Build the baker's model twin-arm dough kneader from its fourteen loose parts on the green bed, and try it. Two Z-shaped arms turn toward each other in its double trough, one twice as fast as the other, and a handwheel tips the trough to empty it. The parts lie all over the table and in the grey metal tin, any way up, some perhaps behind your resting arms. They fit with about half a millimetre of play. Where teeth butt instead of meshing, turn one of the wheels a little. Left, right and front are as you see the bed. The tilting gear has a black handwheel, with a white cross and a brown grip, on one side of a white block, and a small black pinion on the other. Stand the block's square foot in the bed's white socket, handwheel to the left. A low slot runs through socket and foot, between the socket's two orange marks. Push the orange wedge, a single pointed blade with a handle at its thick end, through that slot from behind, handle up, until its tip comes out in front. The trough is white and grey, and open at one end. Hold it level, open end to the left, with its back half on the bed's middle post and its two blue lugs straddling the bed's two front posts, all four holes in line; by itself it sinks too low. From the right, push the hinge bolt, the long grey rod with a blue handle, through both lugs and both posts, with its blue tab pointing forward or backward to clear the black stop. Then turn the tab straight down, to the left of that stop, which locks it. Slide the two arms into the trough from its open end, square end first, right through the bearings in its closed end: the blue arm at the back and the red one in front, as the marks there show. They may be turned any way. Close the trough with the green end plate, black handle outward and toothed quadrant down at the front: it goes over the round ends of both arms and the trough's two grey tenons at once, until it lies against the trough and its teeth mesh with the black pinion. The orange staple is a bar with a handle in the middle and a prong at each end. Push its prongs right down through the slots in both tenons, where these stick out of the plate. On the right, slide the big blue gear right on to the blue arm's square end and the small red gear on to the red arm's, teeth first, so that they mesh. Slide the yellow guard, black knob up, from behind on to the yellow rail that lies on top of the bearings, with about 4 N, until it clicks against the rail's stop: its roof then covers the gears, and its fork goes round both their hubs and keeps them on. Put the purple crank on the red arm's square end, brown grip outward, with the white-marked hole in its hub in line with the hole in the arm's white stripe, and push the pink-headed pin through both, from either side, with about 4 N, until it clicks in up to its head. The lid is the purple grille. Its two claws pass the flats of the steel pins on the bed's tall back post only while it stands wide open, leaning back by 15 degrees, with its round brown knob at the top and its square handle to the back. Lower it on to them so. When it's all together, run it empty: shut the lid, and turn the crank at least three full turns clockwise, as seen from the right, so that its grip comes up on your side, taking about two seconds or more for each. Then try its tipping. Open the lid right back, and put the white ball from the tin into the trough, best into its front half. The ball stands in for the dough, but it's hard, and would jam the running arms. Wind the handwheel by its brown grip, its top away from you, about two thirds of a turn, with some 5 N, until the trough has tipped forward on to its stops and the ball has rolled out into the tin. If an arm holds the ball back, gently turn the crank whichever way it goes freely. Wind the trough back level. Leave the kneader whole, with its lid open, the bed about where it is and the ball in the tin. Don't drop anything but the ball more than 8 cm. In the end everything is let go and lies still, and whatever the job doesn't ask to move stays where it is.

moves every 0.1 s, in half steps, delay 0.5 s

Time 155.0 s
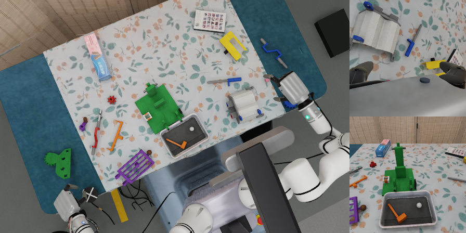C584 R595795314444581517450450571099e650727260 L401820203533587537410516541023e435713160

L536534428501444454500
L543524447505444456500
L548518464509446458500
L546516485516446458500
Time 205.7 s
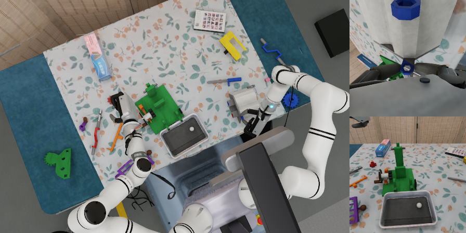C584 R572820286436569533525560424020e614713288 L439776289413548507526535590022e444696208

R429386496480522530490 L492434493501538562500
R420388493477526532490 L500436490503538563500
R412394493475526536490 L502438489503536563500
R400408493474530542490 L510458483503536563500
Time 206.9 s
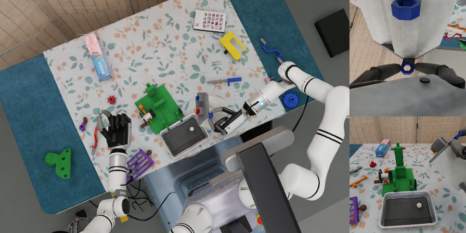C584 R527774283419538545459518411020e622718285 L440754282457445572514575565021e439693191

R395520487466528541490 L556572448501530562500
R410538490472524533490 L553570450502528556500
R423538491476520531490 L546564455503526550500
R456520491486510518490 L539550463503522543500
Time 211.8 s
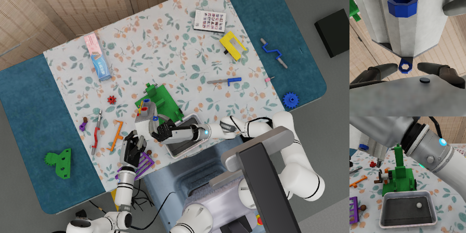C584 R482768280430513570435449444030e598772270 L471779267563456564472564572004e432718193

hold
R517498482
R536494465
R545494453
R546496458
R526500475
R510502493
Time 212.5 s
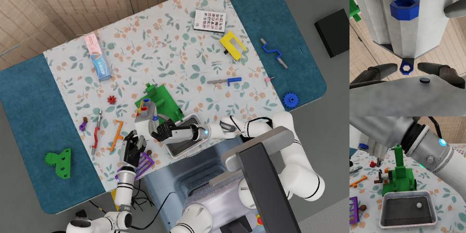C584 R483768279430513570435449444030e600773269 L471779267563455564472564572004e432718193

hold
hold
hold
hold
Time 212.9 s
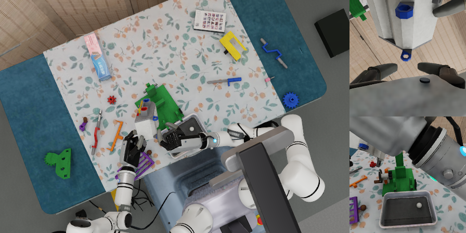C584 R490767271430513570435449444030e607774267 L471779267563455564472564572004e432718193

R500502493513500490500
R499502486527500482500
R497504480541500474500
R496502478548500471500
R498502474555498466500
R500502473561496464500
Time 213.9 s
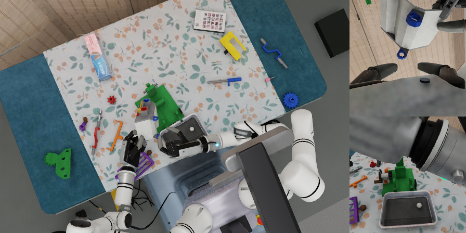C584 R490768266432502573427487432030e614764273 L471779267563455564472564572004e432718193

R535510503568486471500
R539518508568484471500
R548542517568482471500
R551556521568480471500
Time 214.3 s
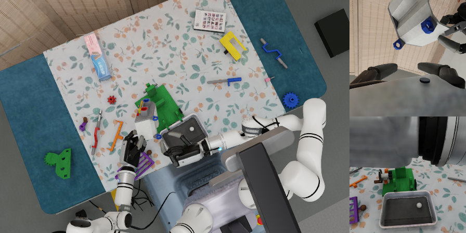C584 R493769263427487567434536434030e618748281 L471779267563455564472564572004e432718193

R557570529566478471500
R558570531566476471500
R563566540564476472500
R564560545564474472500
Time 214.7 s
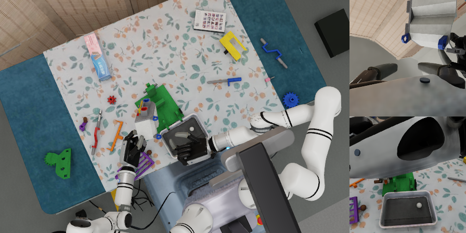C584 R501773264416475548452575455030e618727287 L471779267563455564472564572004e432718193

R569554551563472470500
R572548559563472470500
R574546565560470470500
R572550566560470470500
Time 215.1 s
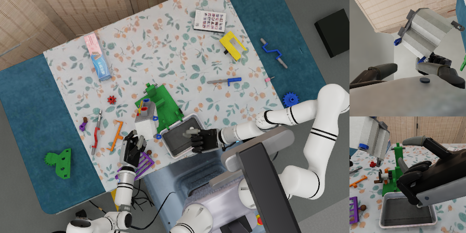C584 R513787270405477522474596489030e614710287 L471779267563455564472564572004e432718193

R573562573559470468500
R575572579558470467500
R543546547534482479500
R512516513511496494500e501512504
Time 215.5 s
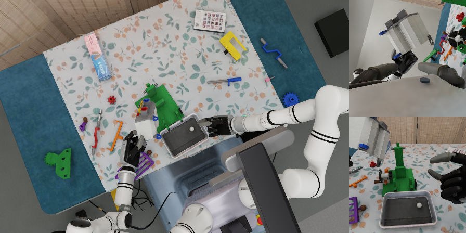C584 R528797281400494494492595529030e609701286 L471779267563455564472564572004e432718193

R496502495e508506501
hold
hold
hold
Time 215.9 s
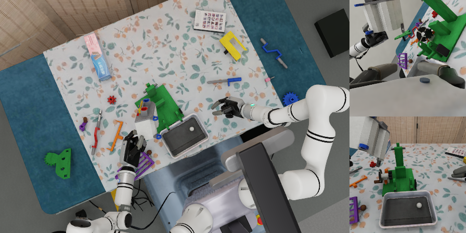C584 R541809295404519479503579561030e605700286 L471779267563455564472564572004e432718193

R528536531522486486500
R558570564544474472500 L499500498
R579582588553472465500
R577578585554472462500
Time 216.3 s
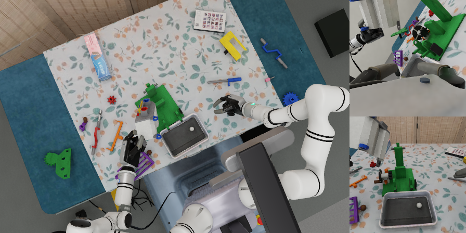C584 R542810295405521476502578563030e604704288 L471779267563455564472564572004e432718193

R576566591555472461500
R573554590553472460500
R565542586549476463500
R561538577545478466500
R550532563537482472500
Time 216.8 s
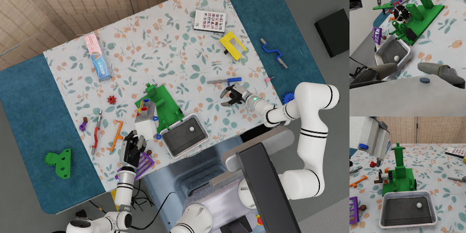C584 R554823310418549472503553585030e600711290 L471779267563455564472563572004e432718193

R545526553532484476500
R524514529518492487500 L518506504506506515500
R509506508505498496500 L534510509512512529500
L548514514516514538500
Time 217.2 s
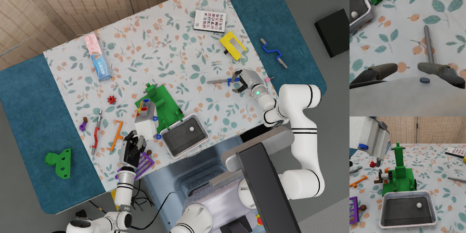C584 R567832327440577481495520598030e595724292 L470779267563455564472563572004e432718193

L553516517519516546500
L557524519520514553500
L558528521522514559500
L554532525520510560500
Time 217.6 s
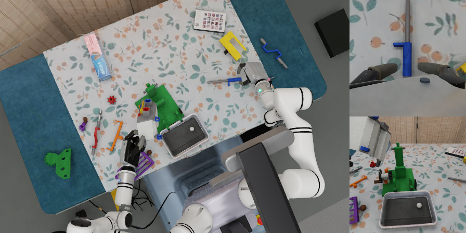C584 R573836334449585488490508599030e594731292 L474781267570461560468557575004e432721194

L548534527520508563500
L539536528517504562500
L533538530517500562500
L523540530513496563500
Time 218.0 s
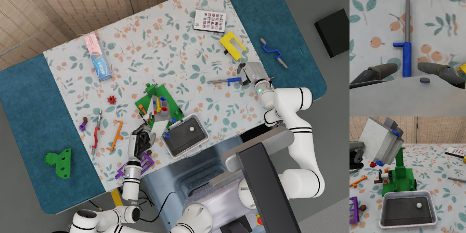C584 R573836334449585488490508599030e594732292 L484786271587486546459531586004e434730200

L517542530509494566500
L508536527506494561500e532542526
L504532522503492553500e531538522
L499528518503492543500
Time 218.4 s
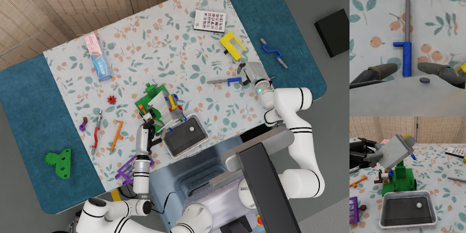C584 R573836334449585488490508599031e594732292 L492795276586525544456497590004e439740207

L501524514501492537500
L502514509500496520500
L505502504
hold
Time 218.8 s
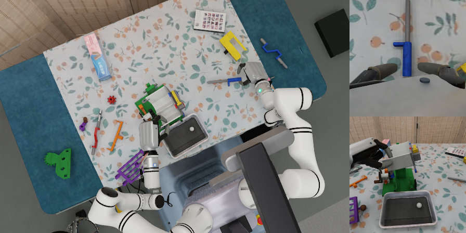C584 R573836334449585488490508599031e594732292 L492804281562561549459471587004e446749213

L504500499
L504500499
hold
hold
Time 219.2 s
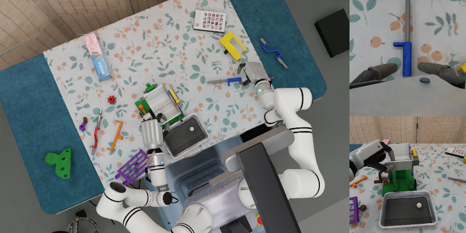C584 R573836334449585488490508599031e594732292 L492806283552568551461466586004e449753215

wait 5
L500506500
L501510502500498500500
L498514501
L497514502
L496510501
L499510498
L497508500
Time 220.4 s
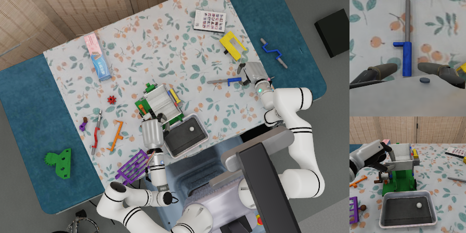C584 R573836334449585488490508599031e594732292 L493808283552568551461466586004e450753215

L497508500
L497508500
L499508498
L500508500
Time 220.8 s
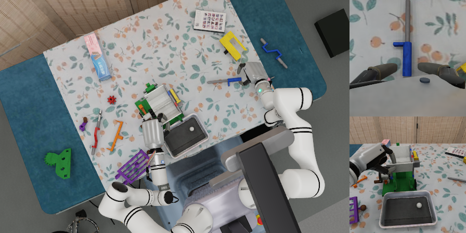C584 R573836334449585488490508599031e594732292 L493809283552568551461466585004e451755215

L500508500
L500510500
L500514500
L499516498
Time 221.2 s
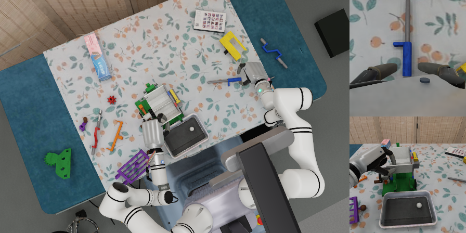C584 R573836334449585488490508599031e594732292 L492810283552568551460466585004e451756215

L499514498
L499512498
L500508500
L500506500
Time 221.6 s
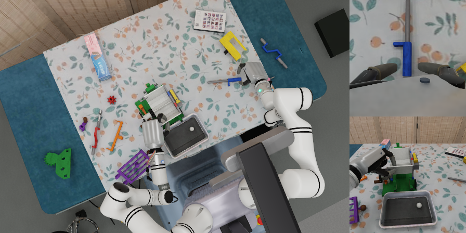C584 R573836334449585488490508599031e594732292 L492813283552568551460466585004e452757214

L499506498
L499508498
L500508500
L500506500
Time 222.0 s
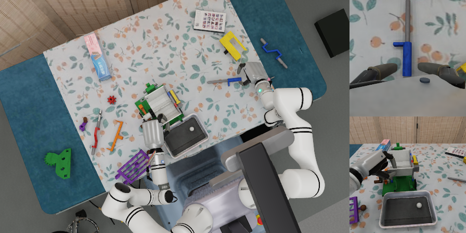C584 R573836334449585488490508599031e594732292 L492814283552568551460466585004e452758214

L500500500
hold
hold
hold
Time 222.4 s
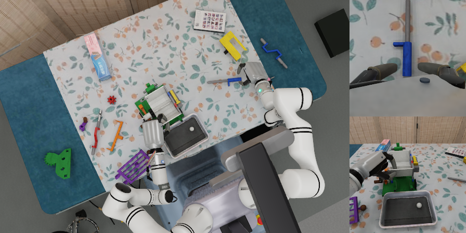C584 R573836334449585488490508599031e594732292 L492815283552568552460466585004e453759214

hold
R494512499
R488522497
R486524495
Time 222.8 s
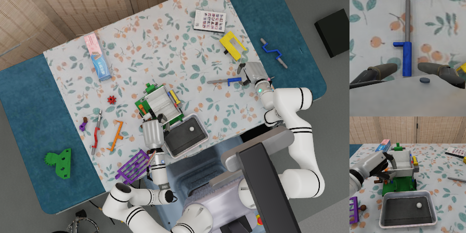C584 R573836334449585488490508599031e594732292 L492815283552568551460466585004e453759214

R490514497
R494510499
R494512499
R493514498
R493512498
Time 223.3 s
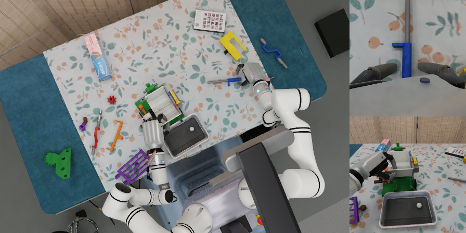C584 R571839333449585488490508599031e593734291 L492815283552568551460466585004e453759214

R492512499
R493512500
R496508498
hold
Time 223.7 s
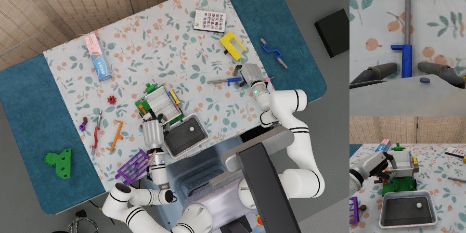C584 R570841333449585488490508599031e592737291 L492815283552568551460466585004e453759214

R500500500500502500466
R501498502502502499466
R500498500500500500488
R497498500500500500490
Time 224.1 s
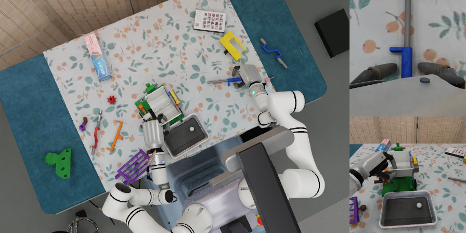C584 R569843333449585488490508599031e591739290 L492815283552568551460466585004e453759214

R500500500500500500490
R501498502500500500490
hold
hold
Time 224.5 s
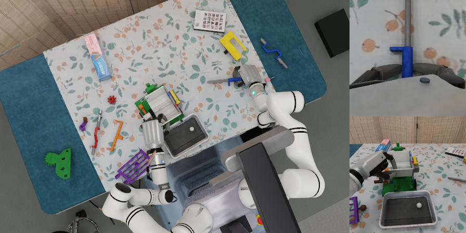C584 R569843333449586489490508599014e591739290 L492815283552568551460466585004e453759214

hold
hold
R500482500
R500466500
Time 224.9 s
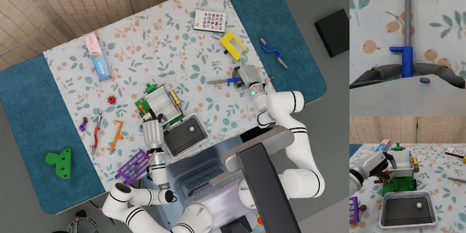C584 R569843333449585488490508599014e591738290 L492815283552568551460466585004e453759214

R499454506
R501454504
R462470486503486500490
R425486467503472500490
R404492452501464502490
R405492451501466502490
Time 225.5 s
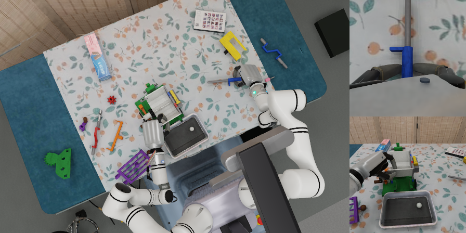C584 R569838332449585488490508599014e590734291 L492815283552568551460466585004e453759214

R408486451504466505490
R406484448504464505490e482500496
R410480447506464505490e482498496
R410476447508466507490
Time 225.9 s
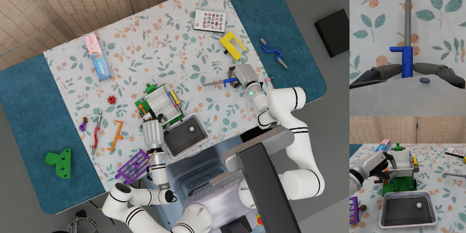C584 R555833326452586480473507596014e587730291 L492815283552568551460466585004e453759214

R448486467505480504490
R479496486501494502490
hold
hold
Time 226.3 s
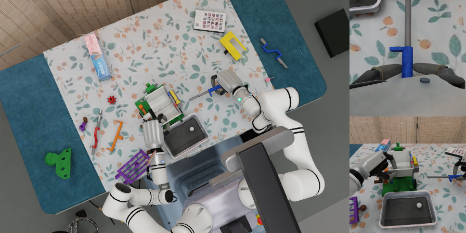C584 R540830318455585473453503588014e582730291 L492815283552568551460466585004e453759214

hold
hold
hold
hold
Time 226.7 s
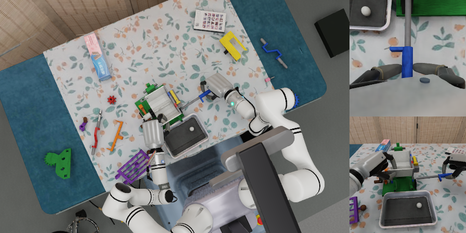C584 R533829314456585471446500584014e580730290 L492815283552568551460466585004e453759214

hold
hold
R495500496
R491498492499498498490
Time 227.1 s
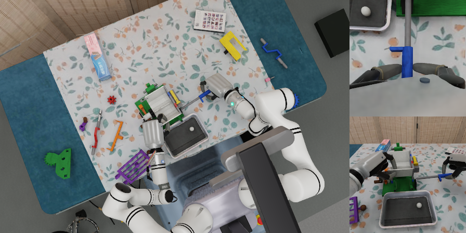C584 R533829314456585471445500584014e579730290 L492815283552568551460466585004e453759214

R492498493
R494500495
R492498496500500497490
R494498495
R494500495
R495502496
R491500494
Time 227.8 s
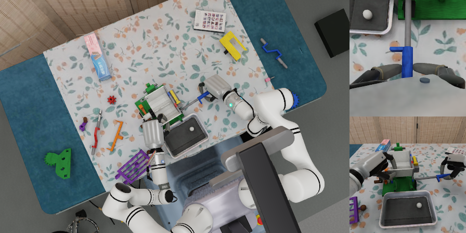C584 R532829312457585470445501583014e578729290 L492815283552568551460466585004e453759214

R490500493
R488500491
R486498491
R489498496
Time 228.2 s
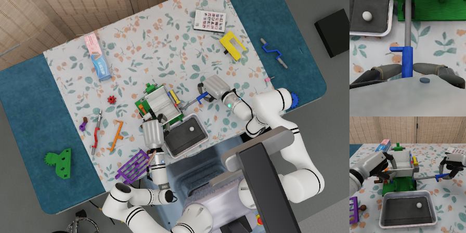C584 R530829311458586471445502583014e577729289 L492815283552568551460466585004e453759214

R487498492
R487498492
R485498494
R487498492
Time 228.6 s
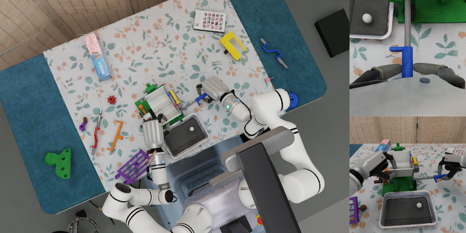C584 R529829310459586471445502583014e575729289 L492815283552568551460466585004e453759214

R486498491
R486498491
R486498491
R486498491
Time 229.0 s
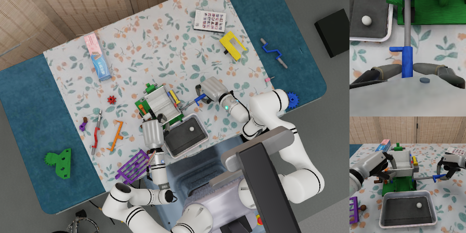C584 R528829310459586471445502584014e574729289 L492815283552568551460466585004e453759214

R484498489
R484498489
R483498490
R483498490
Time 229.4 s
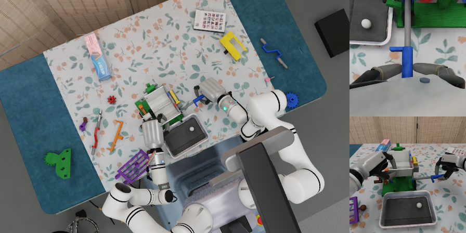C584 R526829308458586471445502584014e573730288 L492815283552568552460466585004e453759214

R484498489
R486498491
R483498490
R483498490
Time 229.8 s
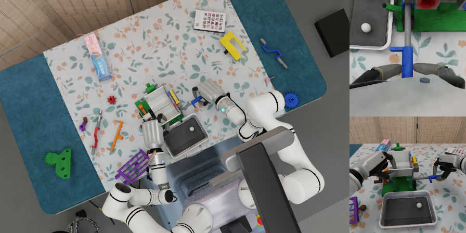C584 R524829307459586471445502583014e571730288 L492815283552568552460466585004e453759214

R483498490
R483498490
R484498492
R484498492
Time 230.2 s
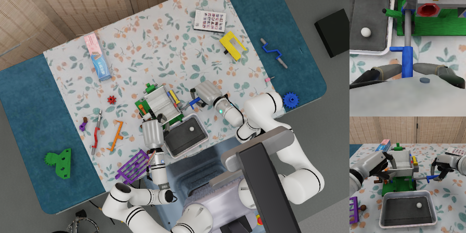C584 R522829306459586471445502584014e570730287 L492815283552568552460466585004e453759214

R483498490
R483498490
R483498490
R483498490
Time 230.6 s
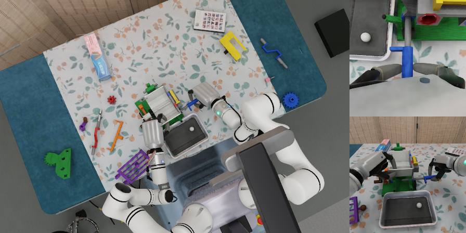C584 R520829304458586471445502584014e568730286 L492815283552568552460466585004e453759214

R486498491
R490498493
R492498496
R493498498
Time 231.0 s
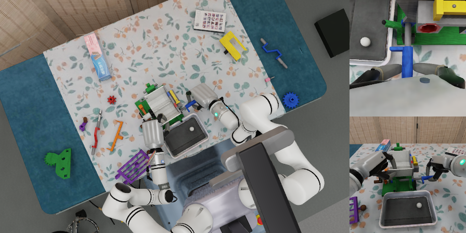C584 R518829303459586471445502584014e567731285 L492815283552568552460466585004e453759214

R493498498
R493498498
R495498496
R496498498
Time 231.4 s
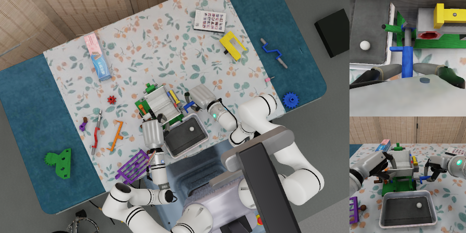C584 R516829302458586471445502584014e566731285 L492815283552568552460466585004e453759214

R496498498
R497498500
L500500500501500502535
L500500500501500502535
L497502500501500502522
L488500501501498502505
L491500502
L494498502
L496500501
hold
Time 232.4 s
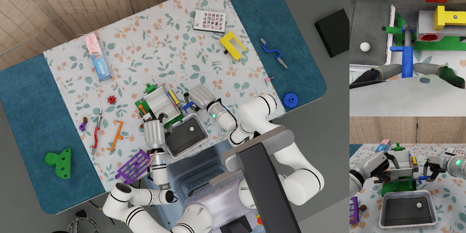C584 R516829301458586470445502583014e566731285 L493815283553568551461466586029e453759214

hold
hold
hold
R496500498
